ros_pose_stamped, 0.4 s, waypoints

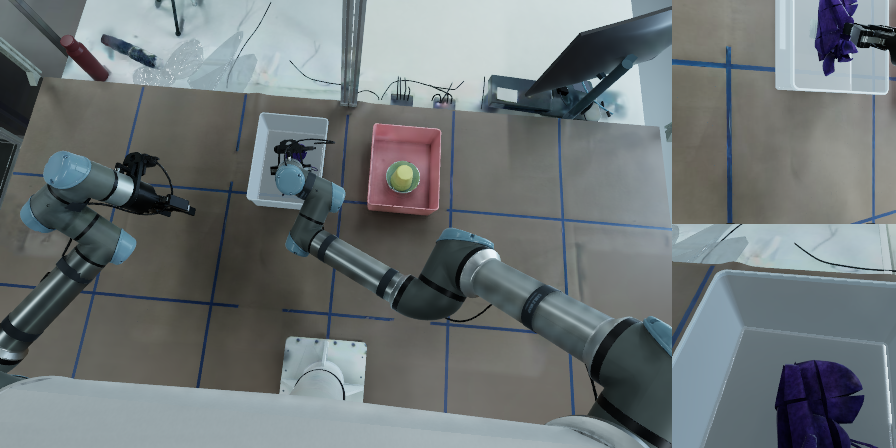R 666 154 107, 48 15 -87, 15 -98 -8, 11. L 430 404 321, -2 -42 -91, -3 -91 42, 87. Camera 174 -28 1313, 24 1 -97, 6 -100 0
right_pose: {position: {x: 0.6665, y: 0.1537, z: 0.1075}, orientation: {x: -0.964, y: -0.064, z: -0.251, w: 0.060}}
right_gripper: {position: 0.0107}
left_pose: {position: {x: 0.4300, y: 0.4035, z: 0.3206}, orientation: {x: 0.976, y: -0.019, z: -0.004, w: 0.216}}
left_gripper: {position: 0.0871}

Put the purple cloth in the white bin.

right_pose: {position: {x: 0.6636, y: 0.1568, z: 0.0761}, orientation: {x: -0.965, y: -0.064, z: -0.248, w: 0.061}}
right_gripper: {position: 0.0512}
left_pose: {position: {x: 0.4300, y: 0.4036, z: 0.3204}, orientation: {x: 0.976, y: -0.019, z: -0.004, w: 0.215}}
left_gripper: {position: 0.0876}
